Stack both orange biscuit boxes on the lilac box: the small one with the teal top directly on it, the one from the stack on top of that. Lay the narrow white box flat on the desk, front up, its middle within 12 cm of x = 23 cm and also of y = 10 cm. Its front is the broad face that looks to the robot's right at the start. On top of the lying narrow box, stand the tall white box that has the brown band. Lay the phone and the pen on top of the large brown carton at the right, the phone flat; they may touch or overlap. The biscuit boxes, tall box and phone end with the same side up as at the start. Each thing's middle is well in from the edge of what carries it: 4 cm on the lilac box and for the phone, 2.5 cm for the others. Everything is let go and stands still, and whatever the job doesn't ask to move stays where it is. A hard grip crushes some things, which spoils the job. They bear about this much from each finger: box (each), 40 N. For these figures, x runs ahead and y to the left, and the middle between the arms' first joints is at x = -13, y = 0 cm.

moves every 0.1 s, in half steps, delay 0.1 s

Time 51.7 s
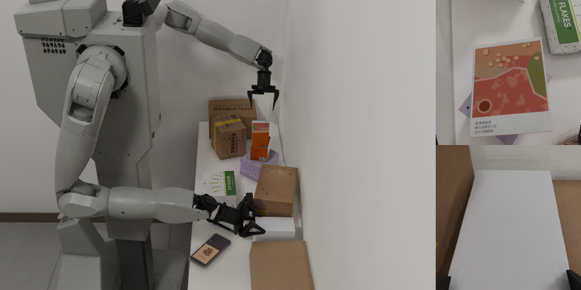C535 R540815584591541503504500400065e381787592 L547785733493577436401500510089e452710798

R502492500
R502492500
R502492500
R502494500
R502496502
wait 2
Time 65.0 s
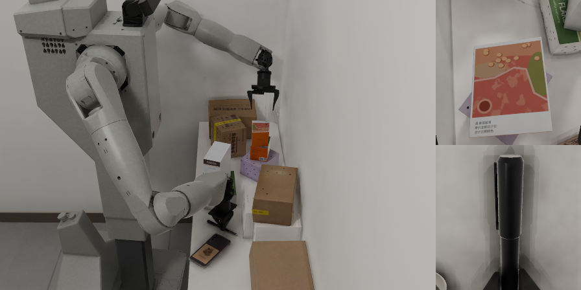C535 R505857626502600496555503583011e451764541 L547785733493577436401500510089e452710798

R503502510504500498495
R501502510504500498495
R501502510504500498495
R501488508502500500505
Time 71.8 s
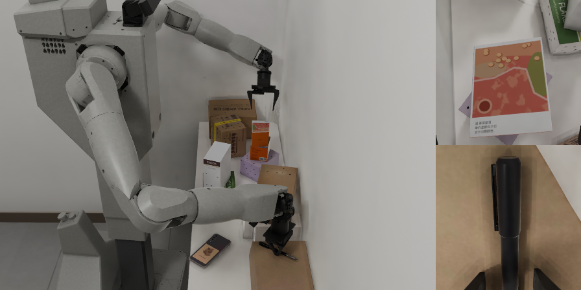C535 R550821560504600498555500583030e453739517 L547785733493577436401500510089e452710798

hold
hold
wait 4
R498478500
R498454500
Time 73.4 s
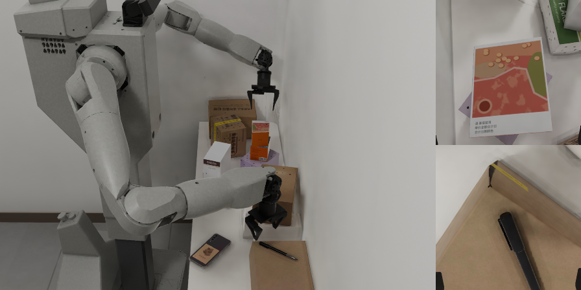C535 R538807568500600501582499557085e446736510 L547785733493577436401500510089e452710798

R443504528504538504500
R441508528504538504500
R439510530506538503500
R439510530506538501500
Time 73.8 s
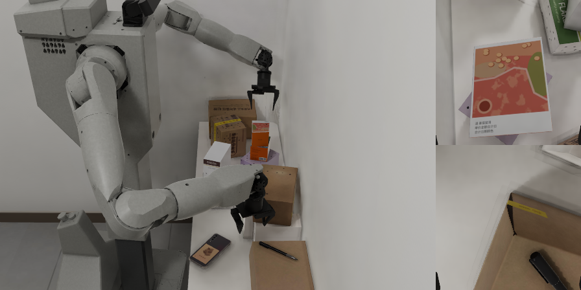C535 R527807574499600504595500533088e440737509 L547785733493577436401500510089e452710798

R439512530504538502500
R439514530504538502500
R439516530506538501500
R439516530506538501500
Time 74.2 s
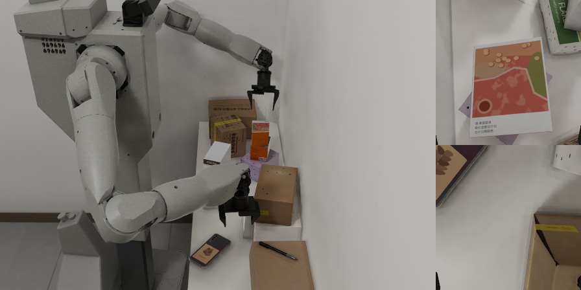C535 R516808580500600508600499505088e433739507 L547785733493577436401500510089e452710798

R437520529506538501500
R437520533506538501500e441536510
R435524533504538502500e388612566
R433528535504540502500e336684645
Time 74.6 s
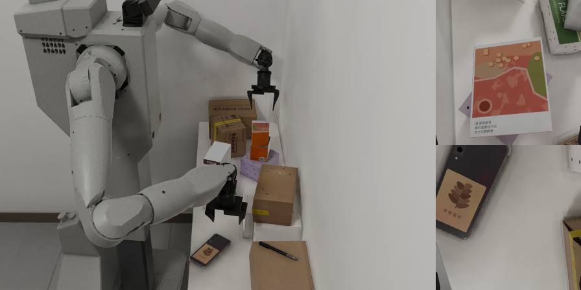C535 R507810584503599511598499481088e424743508 L547785733493577436401500510089e452710798

R424538546508550501500e300718705
R405548554510564501500e263732763
R400566546510574501500e249728797
R397580537510580503500e241714822
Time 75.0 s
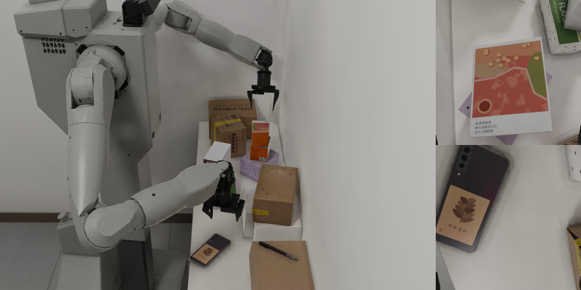C535 R506811590507599512597497476088e416756517 L547785733493577436401500510089e452710798

R396588525511584505500e242690828
R397590511509582507500e255664818
R399594498507576509500e276638806
R404596488505568512500e296614790
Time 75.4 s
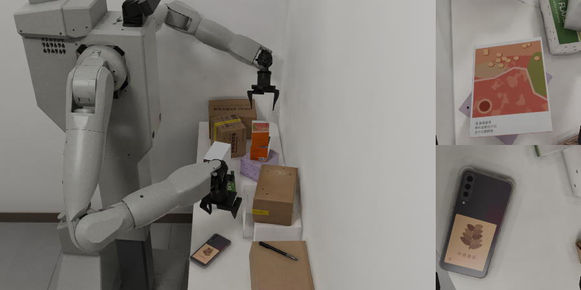C535 R504813596512598515594494465088e405771533 L547785733493577436401500510089e452710798

R412594481503560514500e321592772
R418590480501552514500e345574751
R424586480501544514500e368558729
R432580483501536514500e392544706
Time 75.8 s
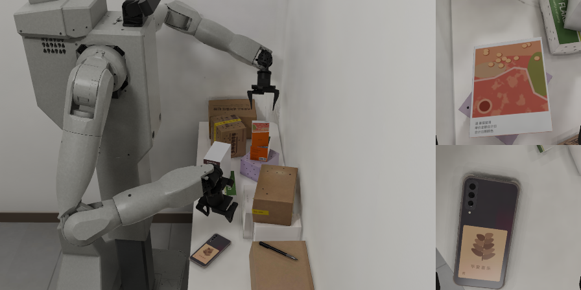C535 R501818597514598515588495452088e392781553 L547785733493577436401500510089e452710798

R440574488501528512500e414532680
R451562493501520512500e435522651
R462544500501514510500e457514611
R474528505503508506500e475506569
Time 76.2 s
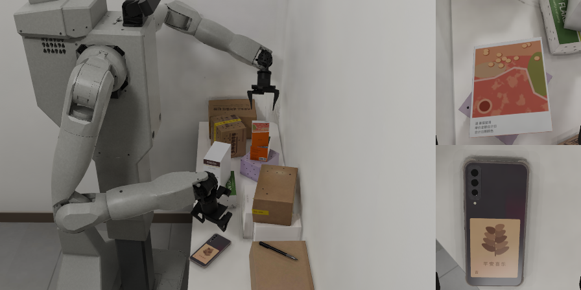C535 R496826594512598513582498442088e382785572 L547785733493577436401500510089e452710798

R487512511
R496502502
R504500496
R504500496
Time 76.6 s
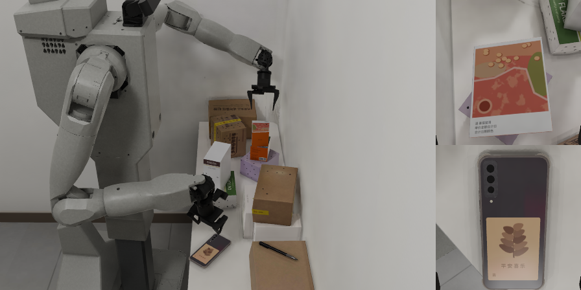C535 R492829596510598515580501440088e379786580 L547785733493577436401500510089e452710798

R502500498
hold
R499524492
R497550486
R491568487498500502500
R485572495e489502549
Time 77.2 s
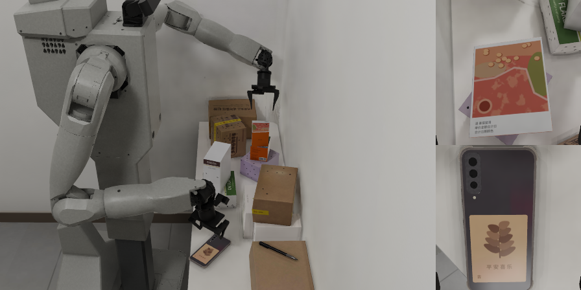C535 R494834592512598513580498440088e379786582 L547785733493577436401500510089e452710798

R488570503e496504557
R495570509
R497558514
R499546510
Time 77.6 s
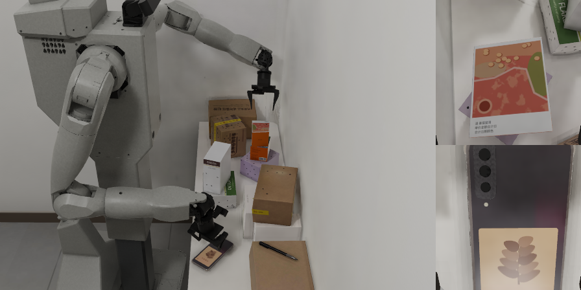C535 R493847592511599513580499441088e378786589 L547785733493577436401500510089e452710798

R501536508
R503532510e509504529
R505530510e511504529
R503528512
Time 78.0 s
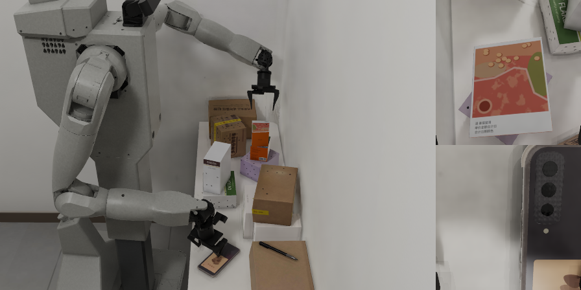C535 R492854593510599513581499441088e379787592 L547785733493577436401500510089e452710798

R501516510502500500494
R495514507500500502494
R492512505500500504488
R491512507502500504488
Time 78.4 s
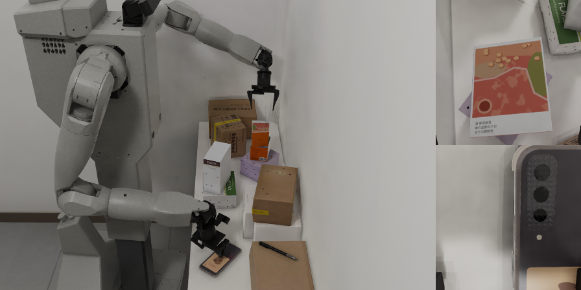C535 R495855592513598512580497440081e381787594 L547785733493577436401500510089e452710798

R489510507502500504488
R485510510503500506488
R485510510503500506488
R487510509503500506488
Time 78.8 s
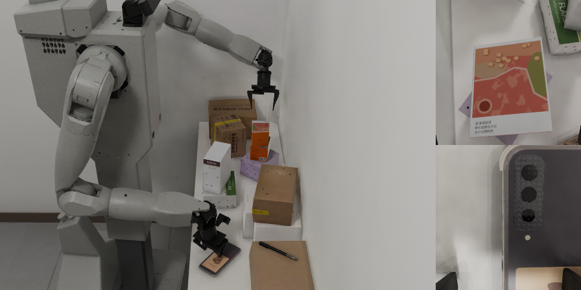C535 R496855592513598511580496440063e381787594 L547785733493577436401500510089e452710798

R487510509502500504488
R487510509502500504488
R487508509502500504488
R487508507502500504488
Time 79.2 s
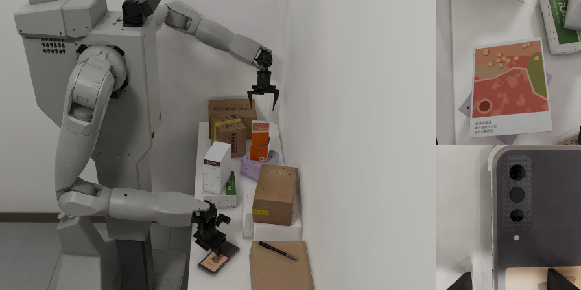C535 R496855592513598511580496440045e381787594 L547785733493577436401500510089e452710798

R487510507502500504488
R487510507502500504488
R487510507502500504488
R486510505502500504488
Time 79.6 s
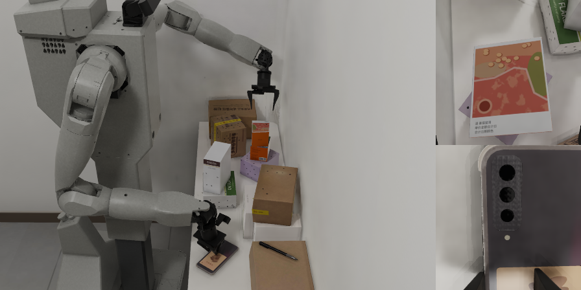C535 R496855592513598511580496440030e381787594 L547785733493577436401500510089e452710798

R486510505502500504488
R490508501500500502488
R494506499500500502489
R494506499498500502490
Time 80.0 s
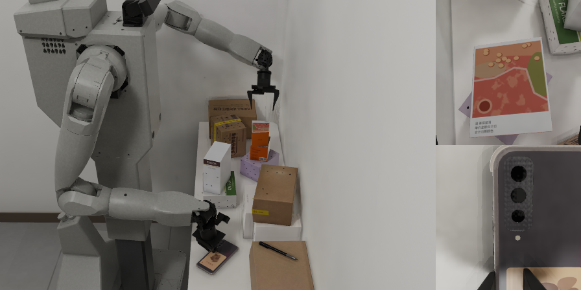C535 R495855594511598514581499441014e381787594 L547785733493577436401500510089e452710798

R499506494496500498494
R499506494496500498495
R501506492
R509500485493502495500
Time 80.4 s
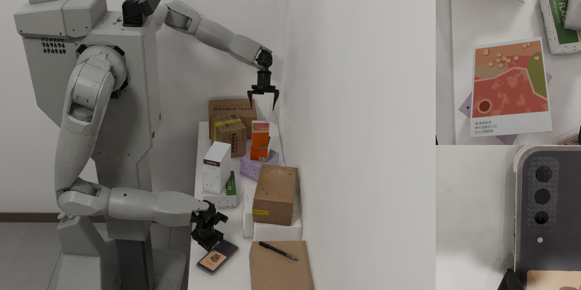C535 R492856596508598516581503441000e380787594 L547785733493577436401500510089e452710798

R518488484495502492500
R518488484495502492500
R518474484495502492500
R519462486495502492500
R519448486495500492500
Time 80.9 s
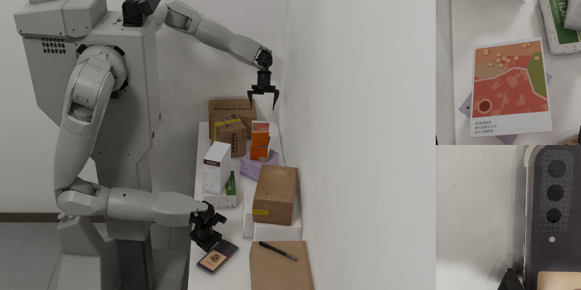C535 R491856596507599515581503441000e380787594 L547785733493577436401500510089e452710798

R521438486495500492500
R520436484495500492500
R521440486495502492500
R519460486495502492500e504500502
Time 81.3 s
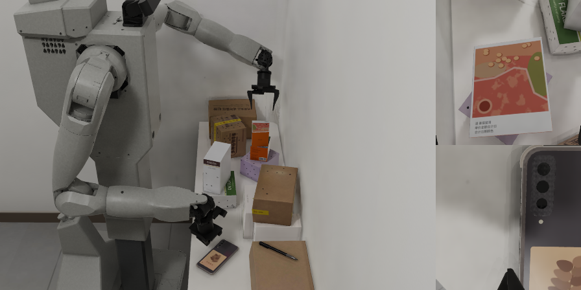C535 R491848595508599515581503441000e379787593 L547785733493577436401500510089e452710798

R517476486495500492500e505502506
R515486488495500494500
R515486490497500494500
R517486490497502494500
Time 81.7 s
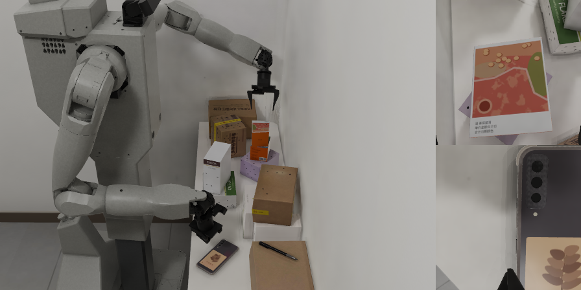C535 R491845595508599515581502441000e378787593 L547785733493577436401500510089e452710798

R519486490495502494500
R513490493
R510492495
R508494497
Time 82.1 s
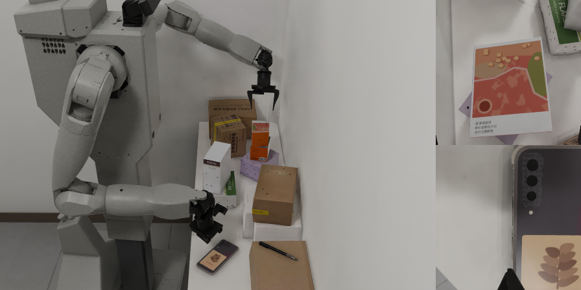C535 R492844594509599513580501441000e379787593 L547785733493577436401500510089e452710798

R504498498
hold
hold
hold
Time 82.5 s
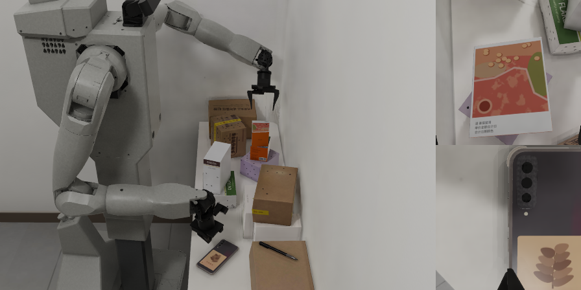C535 R493844594509599513580500440000e379787593 L547785733493577436401500510089e452710798

R511502485500500500540
R519504472502500498540
R527508465502500498540
R524514463500498500540
R516512480500498502540
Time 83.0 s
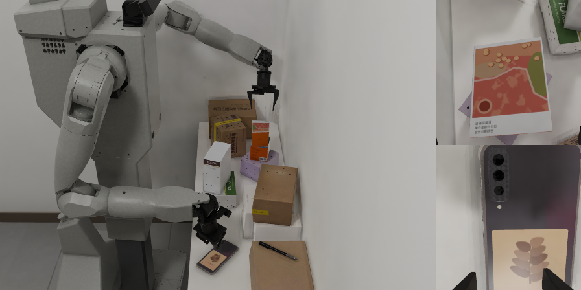C535 R496845589511598514580500440048e382787592 L547785733493577436401500510089e452710798

R511514491500500500535
R508520495500500500519
R506524495502498500507
R504520498
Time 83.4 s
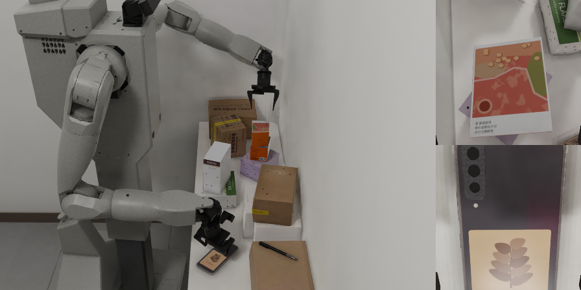C535 R499848586511599513580499440088e385788590 L547785733493577436401500510089e452710798

R504514500
R502514504
R501518506
R501518506
